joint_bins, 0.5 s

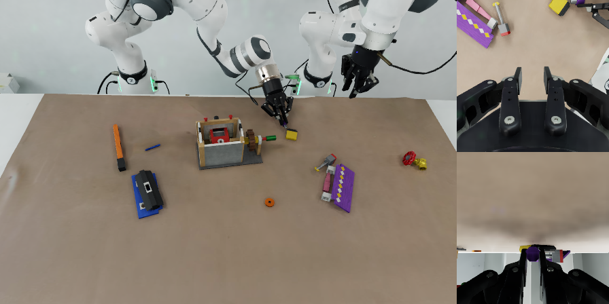R joints 37 36 42 -117 -112 116 -46, 298 215 22, 82 30 -50, -34 94 0, 16. L joints -24 -33 11 -136 7 105 57, 385 367 254, 0 1 -100, -94 -34 0, 33. Camera 1073 -34 853, -60 3 -80, 2 100 3

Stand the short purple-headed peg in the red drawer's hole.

108 97 143 119 155 144 148 0 128 128 128 128 128 128 128 96
